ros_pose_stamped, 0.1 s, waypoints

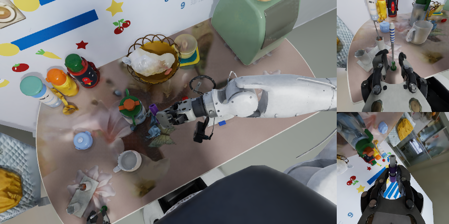R 349 -79 294, 36 84 -41, -56 54 63, 20. L 211 294 76, 92 -34 -21, -34 -94 0, 27. Camera 213 -20 914, 22 -14 -97, -54 -84 0
right_pose: {position: {x: 0.3489, y: -0.0789, z: 0.2940}, orientation: {x: -0.170, y: 0.821, z: 0.446, w: 0.313}}
right_gripper: {position: 0.0205}
left_pose: {position: {x: 0.2110, y: 0.2935, z: 0.0758}, orientation: {x: 0.765, y: -0.135, z: 0.620, w: 0.111}}
left_gripper: {position: 0.0266}

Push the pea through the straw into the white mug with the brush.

right_pose: {position: {x: 0.3492, y: -0.0790, z: 0.2944}, orientation: {x: -0.170, y: 0.821, z: 0.446, w: 0.313}}
right_gripper: {position: 0.0000}
left_pose: {position: {x: 0.2105, y: 0.2951, z: 0.0594}, orientation: {x: 0.765, y: -0.134, z: 0.620, w: 0.110}}
left_gripper: {position: 0.0269}
